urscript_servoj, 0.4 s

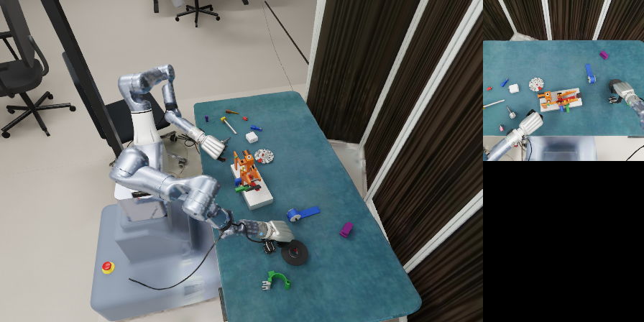R joints 56 -65 -6 -85 -42 32 -15, 435 -327 75, -27 35 -90, 96 19 -21, 55, tips -25 90 117, -39 135 135, -34 77 77, -48 82 64, -65 80 58. L joints -24 -83 -7 -108 87 46 89, 311 152 74, 40 17 -90, 45 -89 3, 25, tips -5 99 115, 12 117 145, 13 82 71, 32 78 72, 49 80 66. Camera 225 -829 1142, 12 65 -75, 98 -19 -1
servoj([0.9793, -1.1268, -0.1109, -1.4917, -0.7287, 0.5531, -0.2537]) # right
rq_move(120) # right
set_thumb([-0.025, 0.090, 0.117]) # right
set_index([-0.039, 0.135, 0.135]) # right
set_middle([-0.034, 0.077, 0.077]) # right
set_ring([-0.048, 0.082, 0.064]) # right
set_little([-0.065, 0.080, 0.058]) # right
servoj([-0.4144, -1.4551, -0.1268, -1.8931, 1.5190, 0.8022, 1.5591]) # left
rq_move(194) # left
set_thumb([-0.005, 0.099, 0.115]) # left
set_index([0.012, 0.117, 0.145]) # left
set_middle([0.013, 0.082, 0.071]) # left
set_ring([0.032, 0.078, 0.072]) # left
set_little([0.049, 0.080, 0.066]) # left

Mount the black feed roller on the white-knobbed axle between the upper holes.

servoj([1.0155, -1.1443, -0.1763, -1.5028, -0.6273, 0.6042, -0.3338]) # right
rq_move(104) # right
set_middle([-0.034, 0.078, 0.077]) # right
servoj([-0.3597, -1.3813, -0.0879, -1.8307, 1.6140, 0.8811, 1.4108]) # left
rq_move(155) # left
set_thumb([-0.005, 0.098, 0.117]) # left
set_index([0.012, 0.121, 0.146]) # left
